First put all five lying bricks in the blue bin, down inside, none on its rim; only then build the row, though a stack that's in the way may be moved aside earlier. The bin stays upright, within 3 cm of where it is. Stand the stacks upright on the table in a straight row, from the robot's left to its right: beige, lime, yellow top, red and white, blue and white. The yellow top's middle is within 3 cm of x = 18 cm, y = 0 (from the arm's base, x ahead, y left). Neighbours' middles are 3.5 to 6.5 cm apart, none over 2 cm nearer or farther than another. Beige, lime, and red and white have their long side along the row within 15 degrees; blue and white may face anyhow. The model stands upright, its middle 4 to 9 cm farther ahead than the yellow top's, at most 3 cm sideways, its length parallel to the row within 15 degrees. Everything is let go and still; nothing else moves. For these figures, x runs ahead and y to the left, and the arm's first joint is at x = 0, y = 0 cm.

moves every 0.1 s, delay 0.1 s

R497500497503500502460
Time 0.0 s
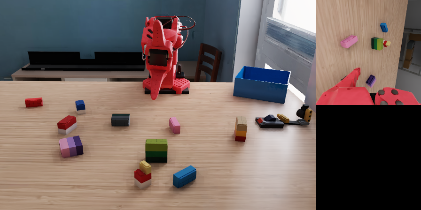C524 R497548367489560421503580561116

R495504494507498505460
R486507488517496510460
R487508489517496508475
R481512483523494509487
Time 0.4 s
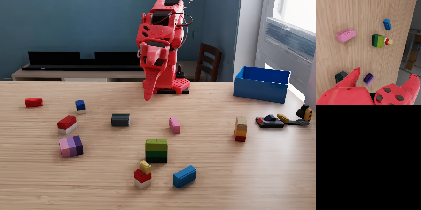C524 R494548364486568428495572569070

R470513479530490510495
R463515477535487508500
R457517477537485504500
R455516478533484500500
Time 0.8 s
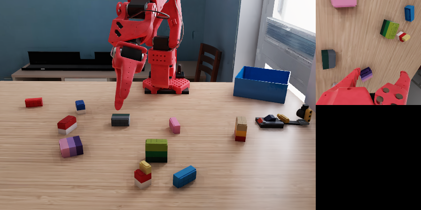C524 R482550354483587454477542588061

R468513487522489498500
R476512492517491496500
R479509493514492496500
R488508496508495497500
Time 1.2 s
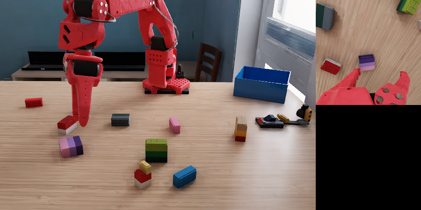C524 R469552348488597479464516592061

R497508500504498498500
R502505501503498499500
R502504502502498499500
R502505502502498499500
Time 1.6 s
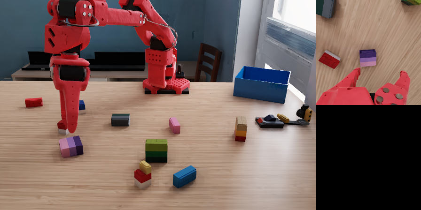C524 R466553347490598482462513592061

R502504501
R502503501
R501502501
hold
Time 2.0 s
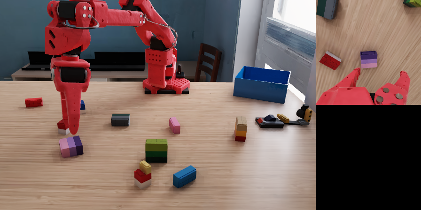C524 R467554348491598483461512591061

hold
hold
hold
hold
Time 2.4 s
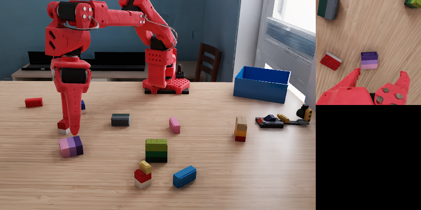C524 R467554348491598484461511591061

R499503500500500500495
R499507500500500500495
R498514500501501500490
R498518501501501499490
R499515501502501499490
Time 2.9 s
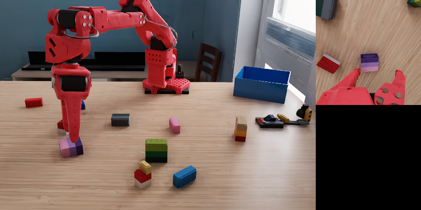C524 R466558348491598484461511591053

R499510501502501499490
R502504498500499500490
R503499493499498501490
R503498494499498500490
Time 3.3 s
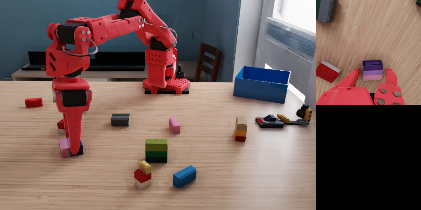C524 R466561348492599486461510592039

R502500498500499500490
R501496499499500500490
R501492498498500501490
R503484499497499502495
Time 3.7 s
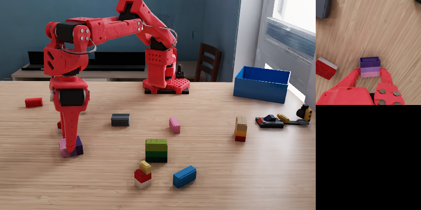C524 R466561347492599485461510592032

R503475499496499502495
R503479500497499502495
R504486500498499501505
R503490499
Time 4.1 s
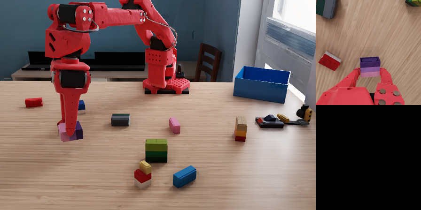C524 R466554348490598482461513591031

R503496499
R503498499
R502498499
R502497499
R502497498
hold
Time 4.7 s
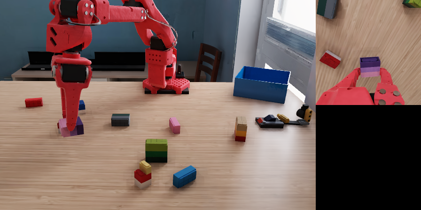C524 R467553348490598482460513591031

hold
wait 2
R502495500
R503490501499500500500
R522485502497498500500
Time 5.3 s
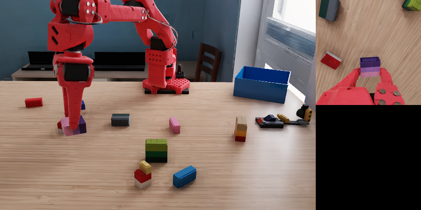C524 R468552348490598482460512591031

R542482503496495500500
R562489511498491497500
R573496519501489496500
R571499525502488496500
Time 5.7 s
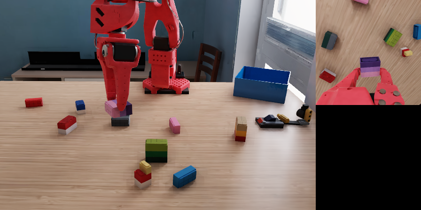C524 R488546351495598480451515586031

R564499529502488496500
R555500532503489497500
R549501535505488498500
R544500535505489498500
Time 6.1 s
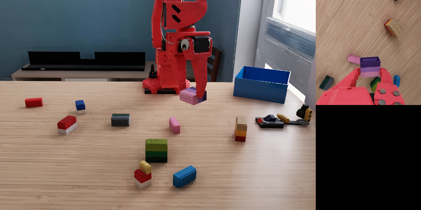C524 R515546363504599484438515577031

R540500536505489499500
R537499534504488499500
R535499534503488500500
R533500535504489501500
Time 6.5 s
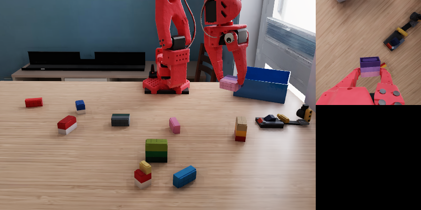C524 R533546378508599490426513566031

R531502536504489503500
R532502538504489504500
R532502541503488504500
R532504545502488504500
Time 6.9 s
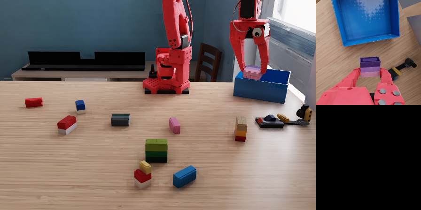C524 R547545393508600497416508554031

R531507547502489505500
R524518542501491504500
R519527534500494502500
R510527518500497502500
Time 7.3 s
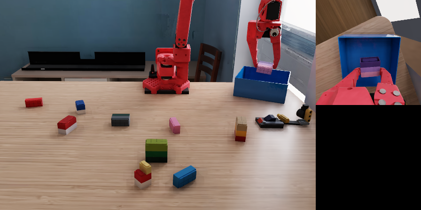C524 R559550412503600500409502542031

R500526506500499503500
R498518500
R498512500
R499506499
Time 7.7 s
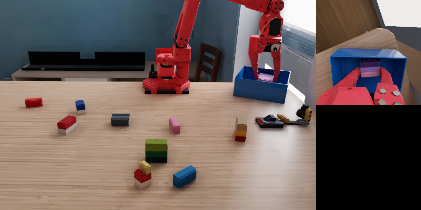C524 R561557415502600500408502539031

R499504499
R499503500
R499503500
R499503500
R499503500
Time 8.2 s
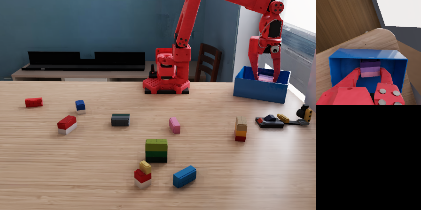C524 R561558415502600500408502539031

R499503500
hold
hold
hold
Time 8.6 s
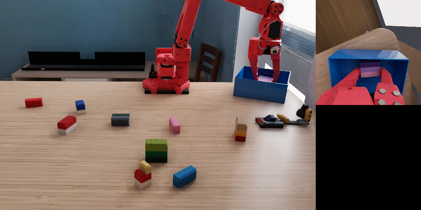C524 R561559415501600500408501540031

hold
R499500500500500501519
R498499500500500501519
R500492499500500500514
R503486500500500498500
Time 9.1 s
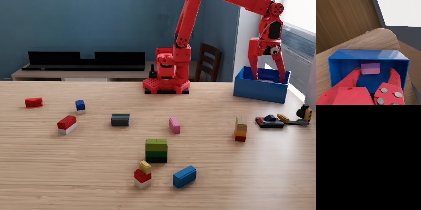C524 R560559415501600500408501540048

R500474488500504498500
R496463476500507498500
R486471459500512498500
R477484448500516499500
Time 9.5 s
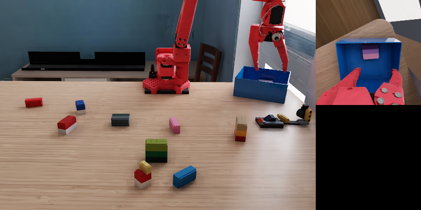C524 R558549409500600500411500546049

R470493447500519499500
R467497451499519498500
R464497456499519498500
R461497460499519499500
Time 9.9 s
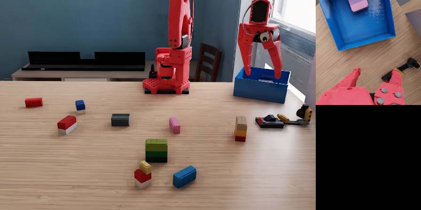C524 R545547388500600500426500567049

R458498465499519499500
R456498469499519499500
R455497475499519499500
R453498479498519499500
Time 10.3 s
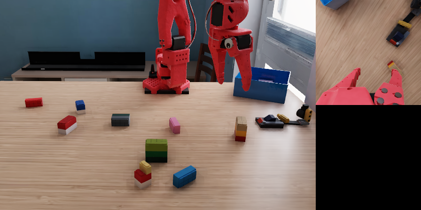C524 R528547375500600501446500584049

R451498483498518499500
R450498485499519500500
R450498492500519500500
R448498498500519500500
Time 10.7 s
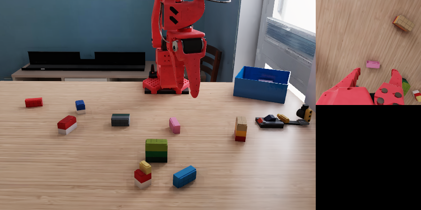C524 R508547368501600500470501595049

R449499502500518500500
R449499505500518500500
R463507506500513500500
R476515506501509500500
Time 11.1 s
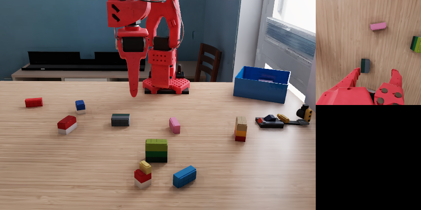C524 R488547369500600498494502600049

R488520504501504500500
R496522503
R499513502
R499503502
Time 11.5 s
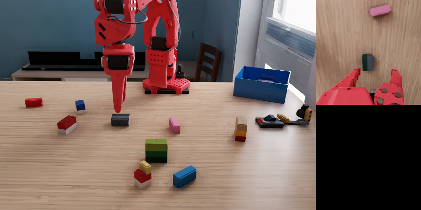C524 R483554370500600499500501600049

R498500501
R498500501
R498500501
hold
hold
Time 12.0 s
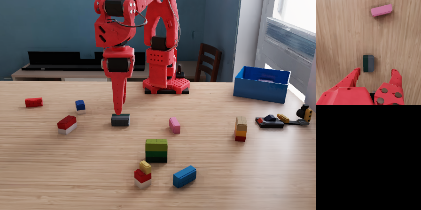C524 R483555370500600499500501600049

hold
hold
hold
R500504500500501500495
R500509500500501500495
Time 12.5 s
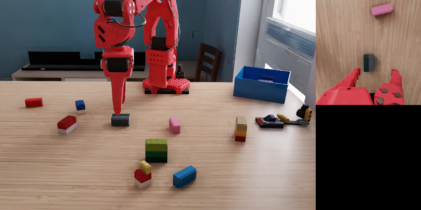C524 R483555370500600499500501600049

R500513501500501500491
R500515501500501500491
R500512501501501500491
R501508501501501499491
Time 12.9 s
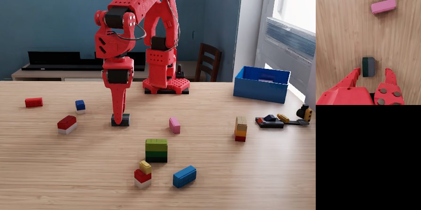C524 R483560370500600498500502600039

R501503497501499500491
R502500493500498500491
R502499495500498500491
R501500497500499500491
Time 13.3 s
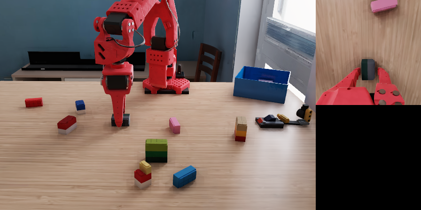C524 R483562369500600499500501600027

R500495498499500500491
R500490498499499501491
R500483498499500501491
R500477496498500501495
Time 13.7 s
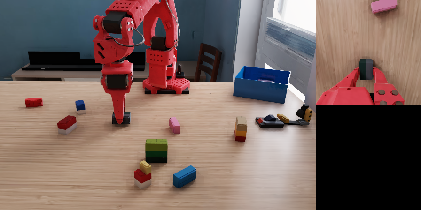C524 R483560370501600501500499600020

R500479497498500501495
R500483498498500501495
R500489497498499501505
R500494497
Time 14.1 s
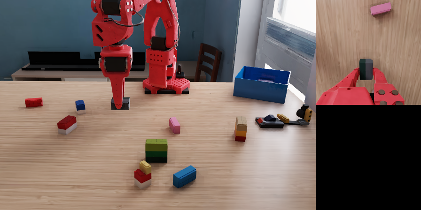C524 R483554369501600500500500600020

R501497499
R501497499
R501497498
R501498499
R501498499
R501498499
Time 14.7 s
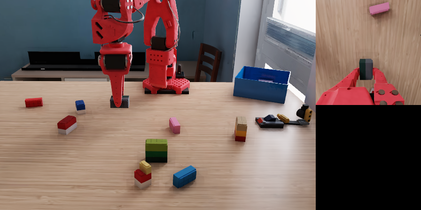C524 R482553369500600500500500600020

hold
hold
hold
R500495499
R501489499500498500500
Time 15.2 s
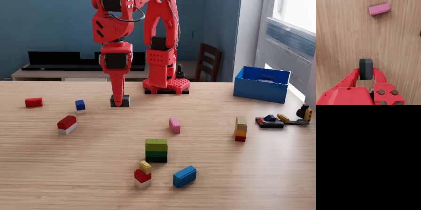C524 R483553369500600499500501600020

R516487496500486500500
R531487493500475500500
R546493494500463500500
R554499497499455500500
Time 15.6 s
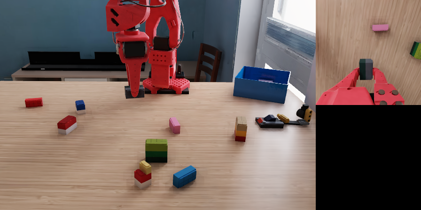C524 R492547367500600499474501597020

R557501504500452500500
R556502511501452500500
R553502518500452500500
R551502523500452500500
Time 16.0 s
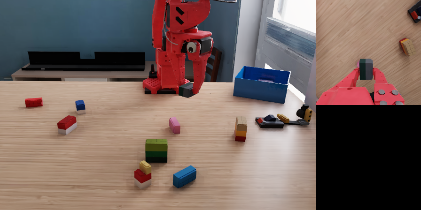C524 R516547369501600499418501557020

R548501527500453500500
R546501530500453500500
R541502537500452500500
R537502541500453500500
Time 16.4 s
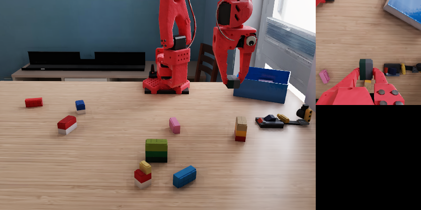C524 R536547381501600499401501489020

R530503547501453502500
R526502550501452502500
R520503549500456501500
R515506546500461500500
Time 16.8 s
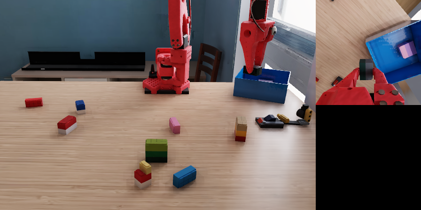C524 R549547400502600499431501427020

R507517528500476501500
R502528512500490502500
R497530504500497504500
R496528501500499503500
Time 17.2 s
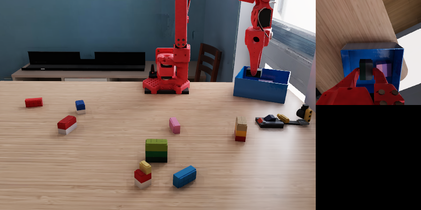C524 R553553411503600500456501410020

R497519500
R496513500
R498508500
R497505500
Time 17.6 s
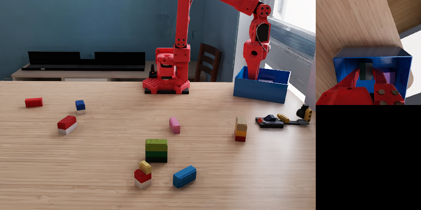C524 R553559411503600500456501410020

R498503500
R498504500
R498504500
R498503500
R499502500
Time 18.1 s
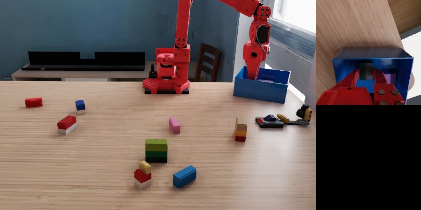C524 R553560411502600500456501410020

R499502500
hold
hold
hold
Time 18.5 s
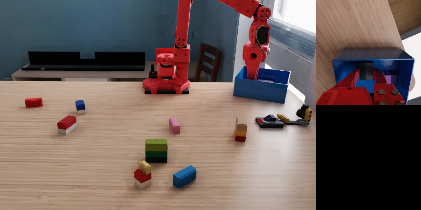C524 R553560411502600500456501410020

R498500500500500501521
R498500500500500502521
R500493500500500500515
R503486499500500498500
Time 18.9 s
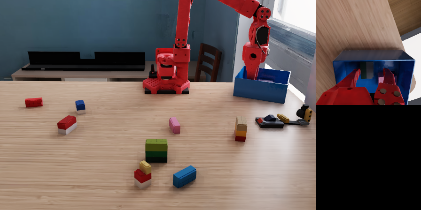C524 R552560411500600500456500410038

R503473498500501498500
R503461496500502497500
R500468484500507496500
R495479473500511497500
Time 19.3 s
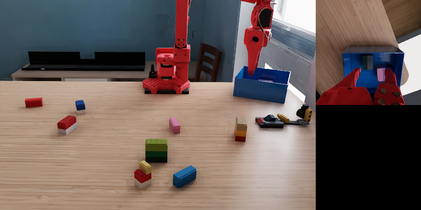C524 R552551410499600500456500410039

R487489459500518498500
R481495451500522498500
R474498451500523499500
R470498454499523499500
